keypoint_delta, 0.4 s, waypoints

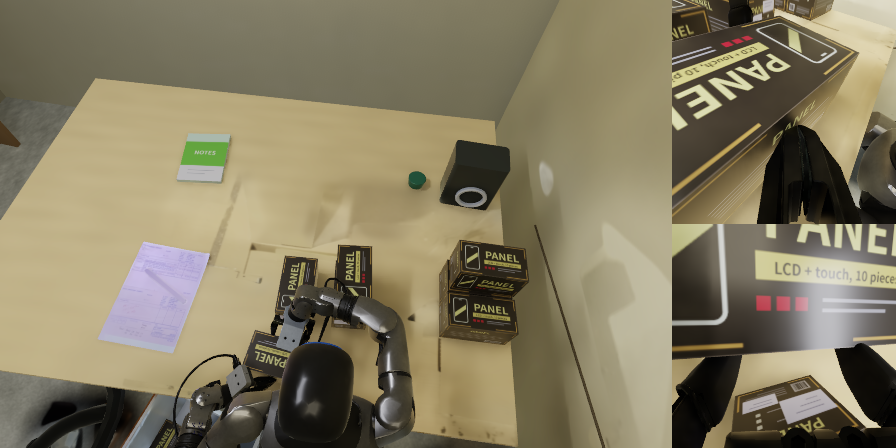R -99 1049 306, -30 90 -31, -94 -23 24, 66. L -131 1055 204, 87 34 36, 42 -11 -90, 0. Camera 1121, 2 85 53, 100 -2 0

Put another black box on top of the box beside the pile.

R500428499483491478483487503 L487428510495484530492478529
